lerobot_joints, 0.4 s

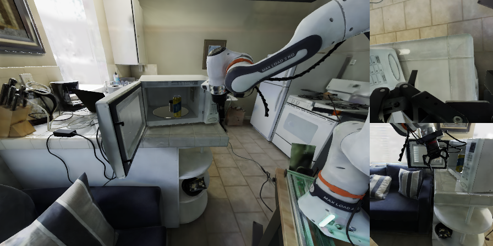R joints -2 -7 0 -126 -28 114 -14, 493 -113 719, -3 -42 -91, -42 83 -37, 87. Camera 323 587 982, 45 -79 -41, -86 -50 2
{"j1.pos": -2.0, "j2.pos": -7.3, "j3.pos": 0.3, "j4.pos": -126.2, "j5.pos": -28.2, "j6.pos": 114.3, "j7.pos": -14.2, "grip.pos": 100}

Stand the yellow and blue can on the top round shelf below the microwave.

{"j1.pos": 0.6, "j2.pos": -0.3, "j3.pos": 3.9, "j4.pos": -121.1, "j5.pos": -44.0, "j6.pos": 111.6, "j7.pos": -20.2, "grip.pos": 100}
